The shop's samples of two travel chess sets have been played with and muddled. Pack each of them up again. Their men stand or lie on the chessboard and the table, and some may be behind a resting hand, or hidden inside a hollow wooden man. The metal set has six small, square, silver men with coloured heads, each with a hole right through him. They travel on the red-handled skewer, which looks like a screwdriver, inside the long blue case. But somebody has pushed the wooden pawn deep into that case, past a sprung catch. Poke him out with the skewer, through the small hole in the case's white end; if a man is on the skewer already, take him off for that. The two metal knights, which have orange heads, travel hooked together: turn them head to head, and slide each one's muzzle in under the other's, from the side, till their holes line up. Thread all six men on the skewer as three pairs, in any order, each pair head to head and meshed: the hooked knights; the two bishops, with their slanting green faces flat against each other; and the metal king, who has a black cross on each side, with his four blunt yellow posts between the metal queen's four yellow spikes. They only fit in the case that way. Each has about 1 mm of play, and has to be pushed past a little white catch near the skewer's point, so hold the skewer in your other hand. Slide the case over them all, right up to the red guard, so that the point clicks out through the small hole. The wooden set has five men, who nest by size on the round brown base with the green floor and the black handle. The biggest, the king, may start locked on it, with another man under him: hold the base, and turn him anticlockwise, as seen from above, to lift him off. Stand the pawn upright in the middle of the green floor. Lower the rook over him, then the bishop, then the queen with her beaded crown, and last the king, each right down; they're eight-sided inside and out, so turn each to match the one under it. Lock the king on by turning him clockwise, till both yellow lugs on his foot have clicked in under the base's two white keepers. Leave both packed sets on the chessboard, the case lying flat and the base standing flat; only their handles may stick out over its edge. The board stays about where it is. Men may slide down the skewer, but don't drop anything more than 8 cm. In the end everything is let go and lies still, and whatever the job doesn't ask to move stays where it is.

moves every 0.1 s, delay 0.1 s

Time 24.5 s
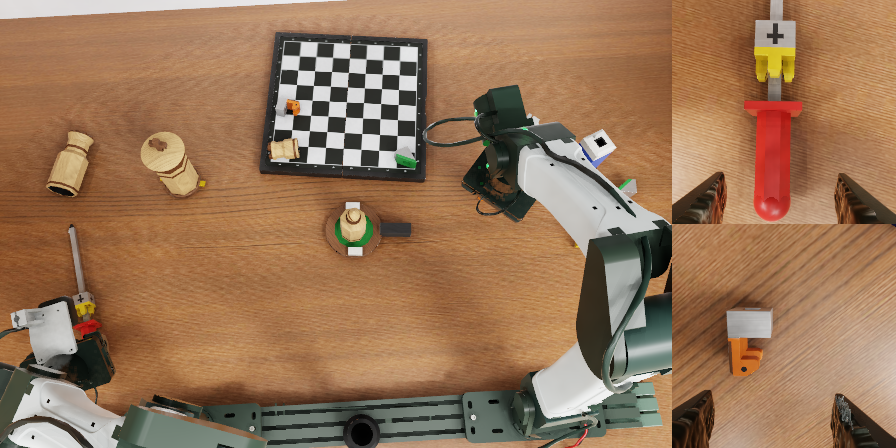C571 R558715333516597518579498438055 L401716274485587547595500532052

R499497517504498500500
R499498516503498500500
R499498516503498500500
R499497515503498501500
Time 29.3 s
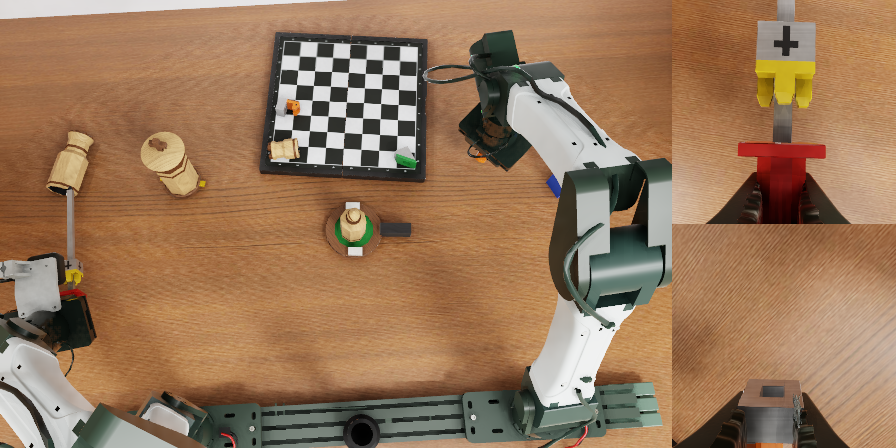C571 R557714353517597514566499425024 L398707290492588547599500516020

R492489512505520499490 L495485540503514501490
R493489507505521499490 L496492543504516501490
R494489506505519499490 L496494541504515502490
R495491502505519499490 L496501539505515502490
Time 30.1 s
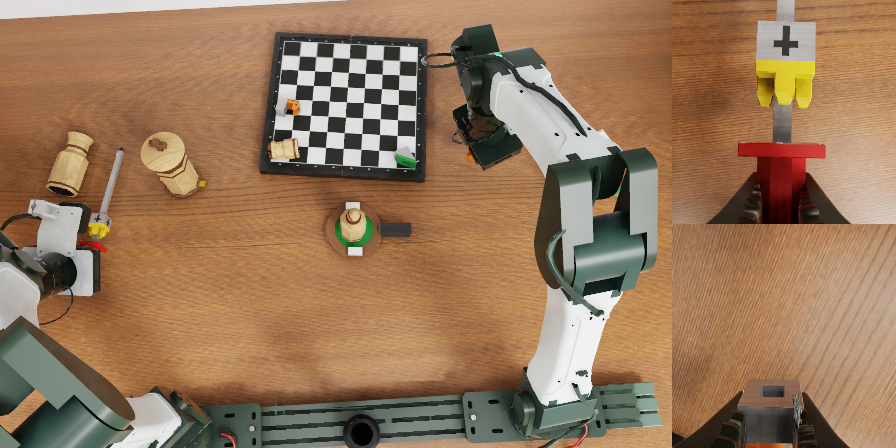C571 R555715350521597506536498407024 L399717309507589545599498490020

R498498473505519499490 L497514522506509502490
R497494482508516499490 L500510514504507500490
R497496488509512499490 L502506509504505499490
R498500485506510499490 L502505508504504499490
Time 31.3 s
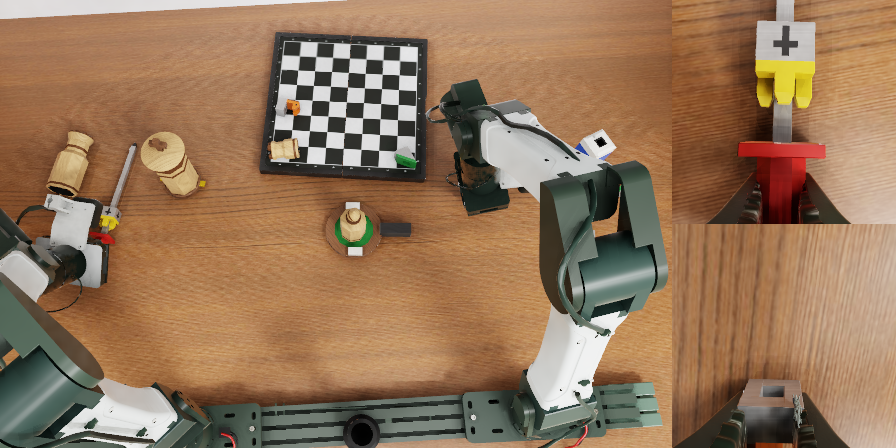C571 R554725335523597502514499401024 L397724314508588548599500484020

R499504501 L502499502
R499502501 L501498502
R499499502 L500498502
R499499502 L500498501
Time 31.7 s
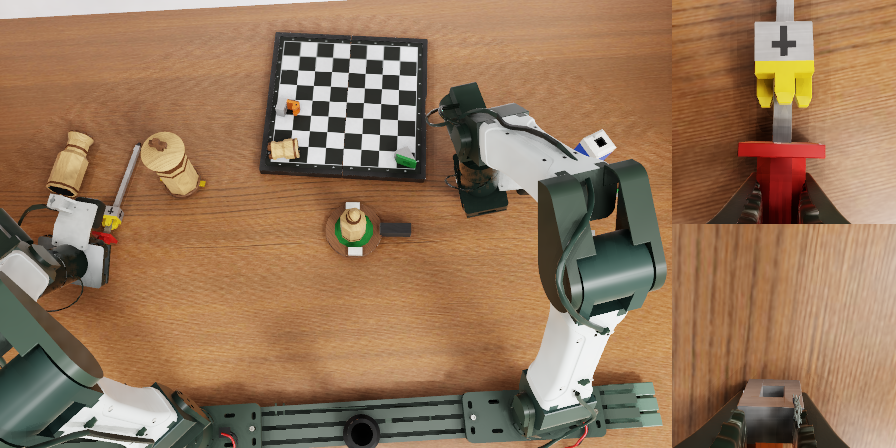C571 R554726335523597502514499401024 L398724314509587548598500482020

R499499502 L499498501
R499499502 L499498502
L498498502
L498498502
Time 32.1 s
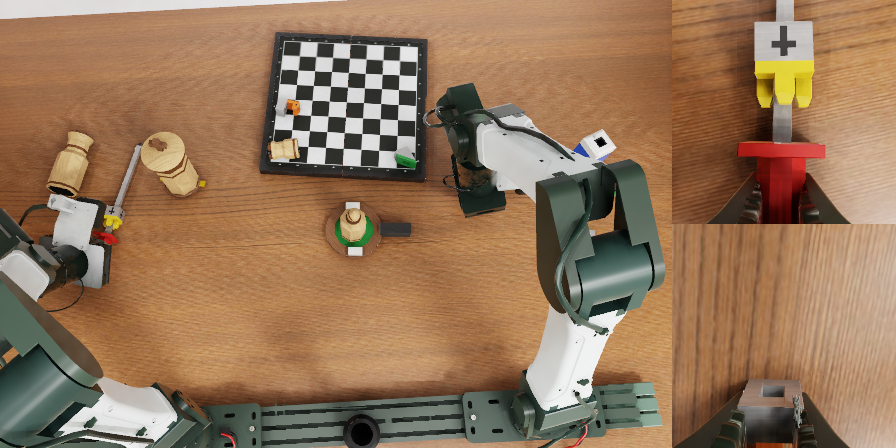C571 R554726335524597503513499401024 L398724314510587548598499482020

L498498502
L498498502
L498498502
L497498502
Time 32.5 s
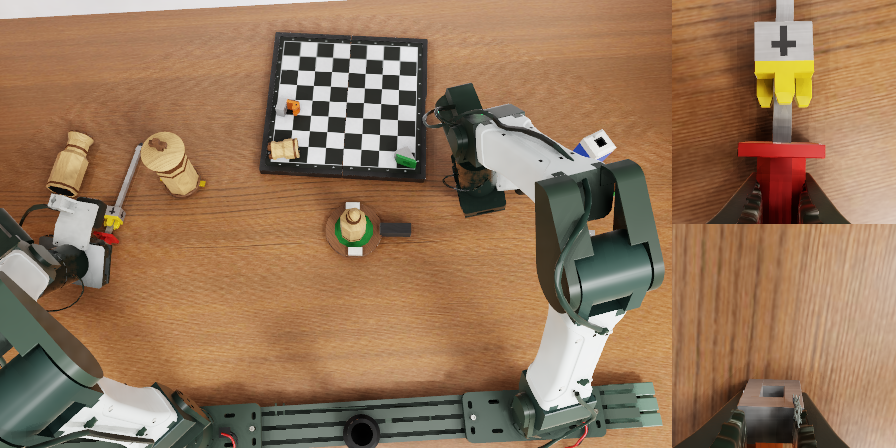C571 R554726335525597503513500401024 L398724314510587548598499481019

L497499501
L498499501
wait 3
R500500501499500500533 L499500500500500500533
R500500501499500500533 L499500500500500500533
R500499501500500500525 L499500500500500500524
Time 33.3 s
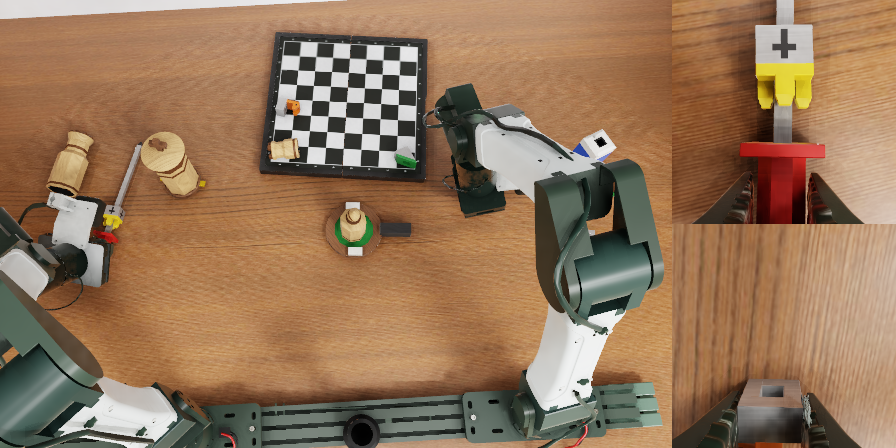C571 R554726335525597502513499401055 L398724315509587548598500481051

R499497503 L501502498
R499497502 L501502498
R499497502 L501502498
R498493503 L499496498508500499500
R497489502 L497490497517499499500
R494476500 L502494493521500496500
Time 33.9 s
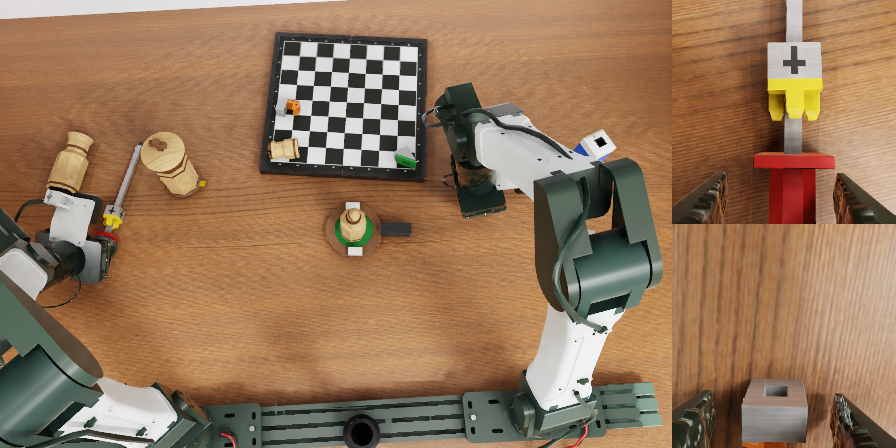C571 R554725335525597502513499401055 L396722317508583556598503482051

R491465499 L508497489520501493500
R492467503503500501500 L512499492515503493500
R491464505505501502500 L512498493512503494500
R493466503504501502500 L510498494511503495500
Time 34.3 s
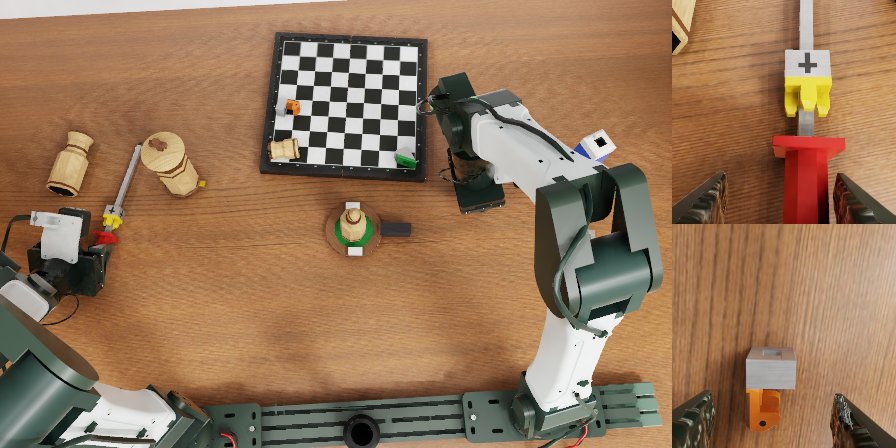C571 R552717335526597500514496401055 L396721316511571570599502483051

R492468501504501502500 L508499493509502495500
R493470502504501502500 L508501493508502496500
R494474501504501502500 L509503494506501496500
R495478502503501502500 L509505493504501496500
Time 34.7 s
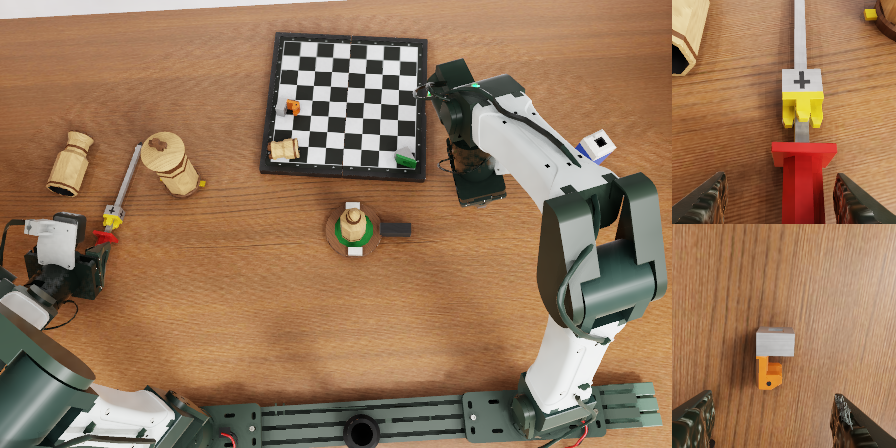C571 R550710335526597500514497401055 L396720316513563577598502482051

R495480501503500502500 L508505492503500496500
R495482501503500502500 L507505492503500496500
R496485500503500502500 L507503491509500495500
R497488500503501502500 L507501491516500494500
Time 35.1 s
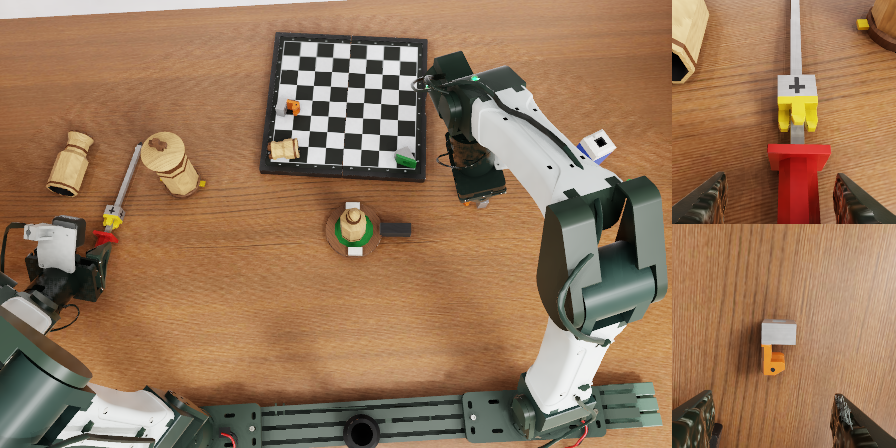C571 R549707335526597501514497401055 L396719316513558581598504482051

R498489500503501502500 L509500489520501491500
R498490500503501502500 L513499489521502488500
R498490500503501502500 L515499491514502488500
R498490500502500502500 L516501492506502488500
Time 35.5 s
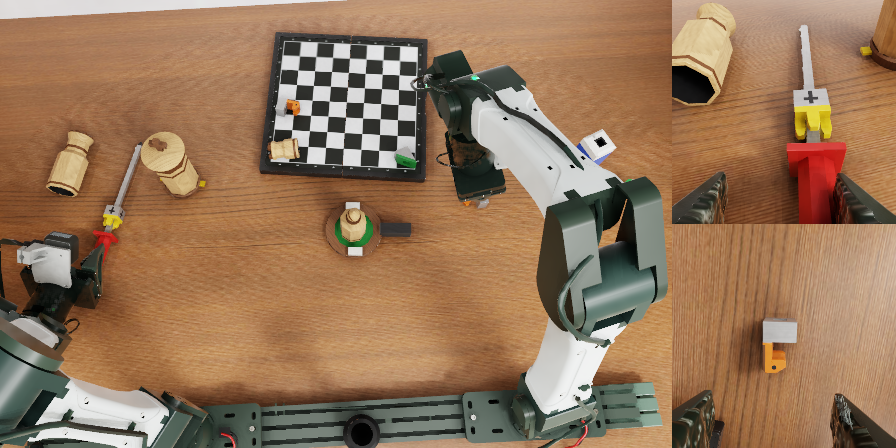C571 R549707335526597501514498401055 L394718315514538591598507482051

R498491500 L513500494502501491500
R498495500 L508501494500500494500
L507503494500499495500
L506504494499499495500
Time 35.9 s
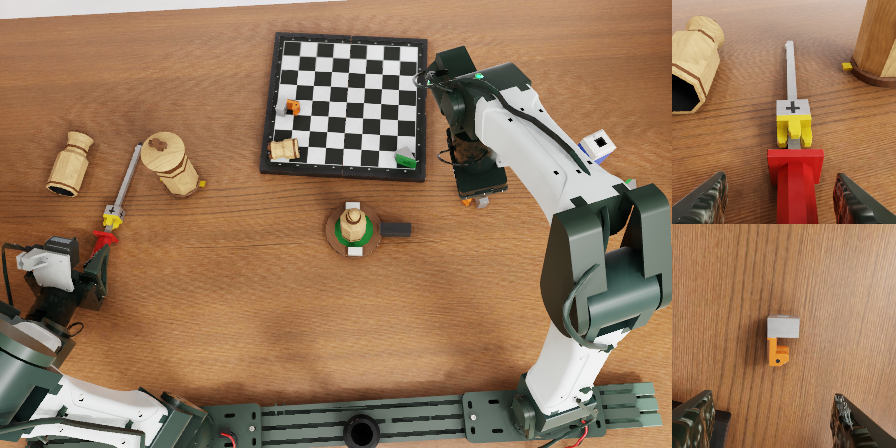C571 R549705335525597503514500401055 L397717314517535592598503481051

L504503495499499496500
L502502497
L502502498
L501501499
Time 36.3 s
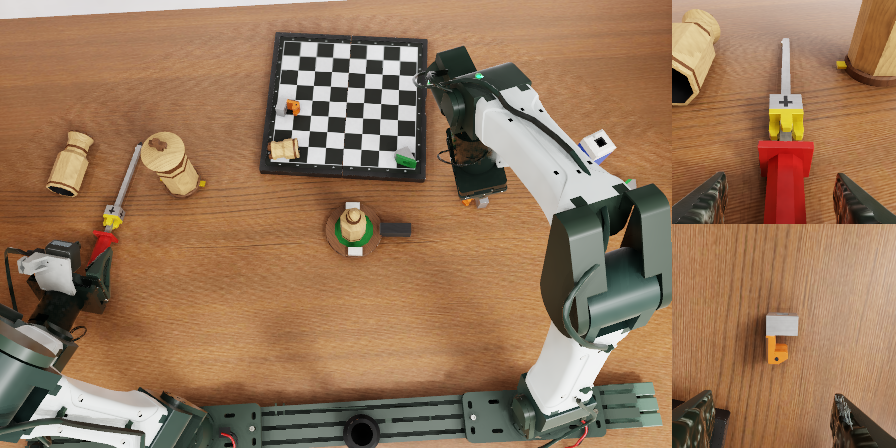C571 R548705335524597503513499401055 L398718313518535592598499481051

hold
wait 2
L502509507501500501500
L504518515502500501500
L506519512
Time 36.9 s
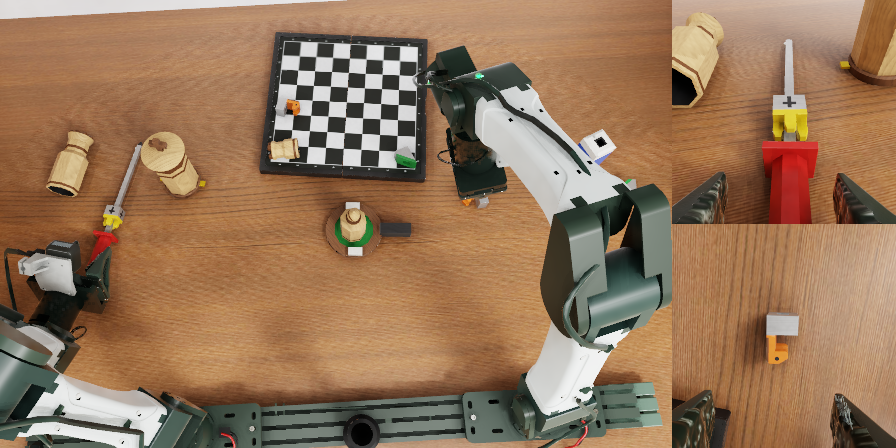C571 R548705335524597503514499401055 L396719315516532593598505482051

L508514506497500495500
L502505503498500498500
L500502503
L500502504
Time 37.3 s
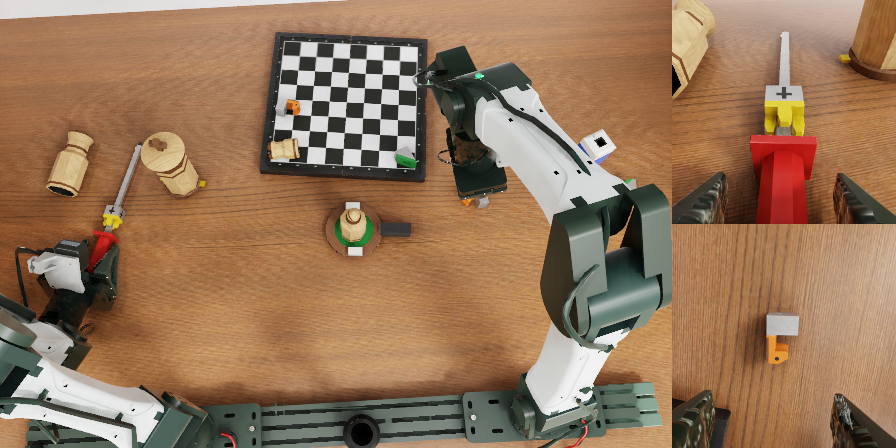C571 R548705335524597503514499401055 L398722316518533593598499482051

L500502504
L500502504
L499501503
L498500502500499501460
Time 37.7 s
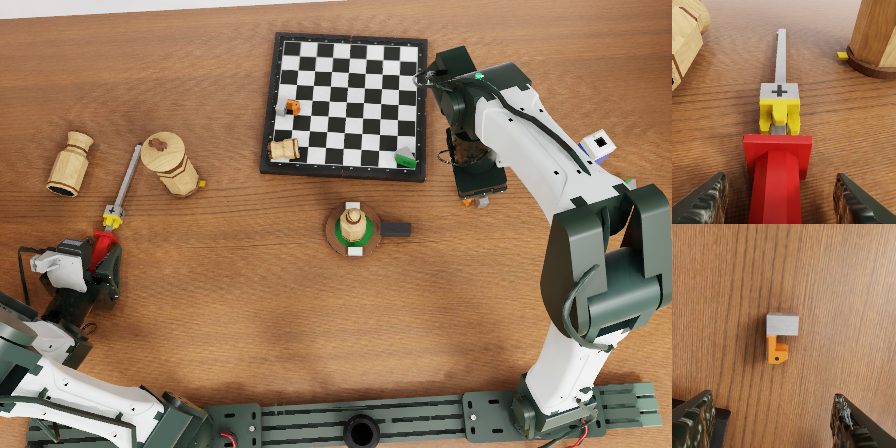C571 R548705335524597503514499401055 L399723316518534592598499481051

L497499502500499501460
L498499501500500500470
L499499501500500500481
L499499501500500500482
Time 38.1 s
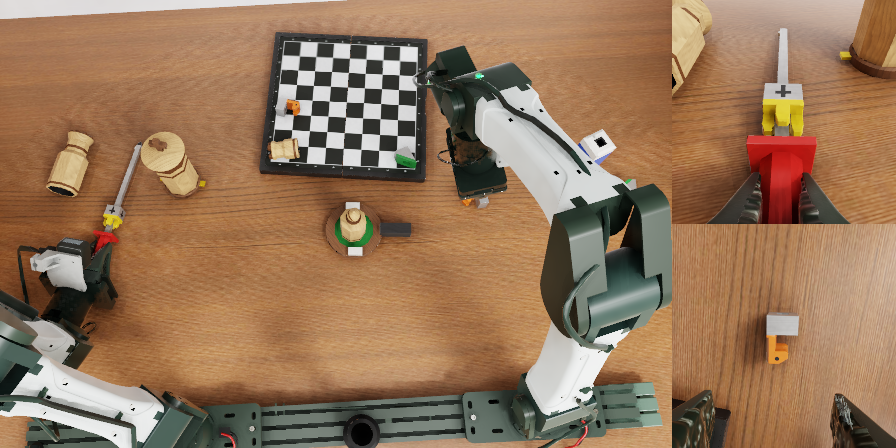C571 R548705335524597503514499401055 L398723316518534592598500481019

L499499500500500500482
hold
hold
L498489501501500502490
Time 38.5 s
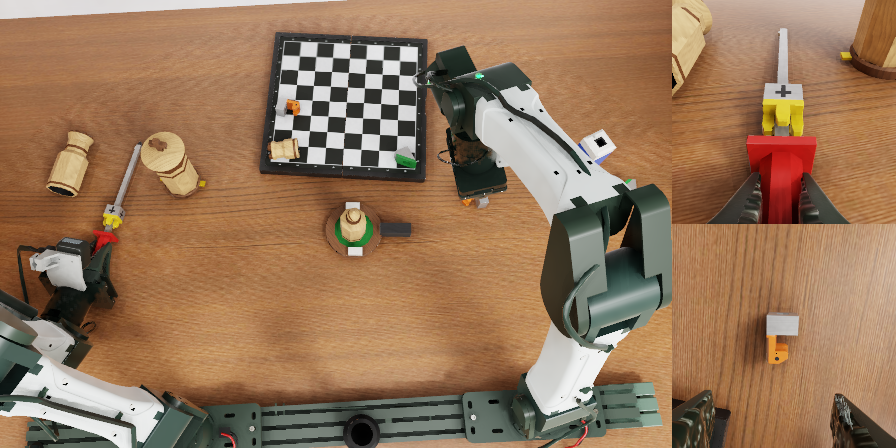C571 R548705335524597503514499401055 L398723316518534592598499481019

L497479502503500504490
L494465503504500506490
L492454504506501506490
L491447505507503506490
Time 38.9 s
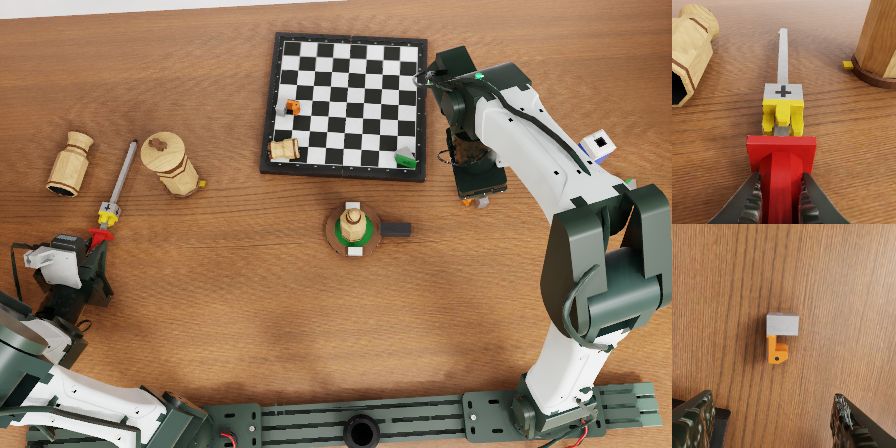C571 R548705335524597503514499401055 L398717316516535592598500483019

L492457505508503506490
L495455503510505506490
L501453500510507503490
L502443500512508503490
